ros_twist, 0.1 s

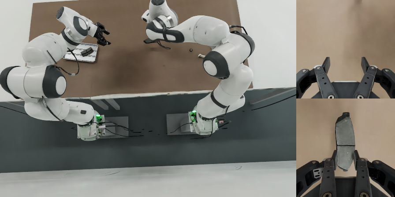R 504 -85 91, 1 2 -100, 99 11 1, 34. L 500 223 127, 9 -52 -85, -99 -10 -4, 71. Camera -177 -17 1162, 24 0 -97, -5 -100 -1

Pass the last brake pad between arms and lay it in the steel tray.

right_twist: {linear: {x: 0.010, y: 0.127, z: 0.005}, angular: {x: -0.01, y: -0.01, z: -0.27}}
right_gripper: {position: 0.000}
left_twist: {linear: {x: 0.023, y: -0.118, z: 0.028}, angular: {x: 0.00, y: 0.01, z: -0.21}}
left_gripper: {position: 0.071}
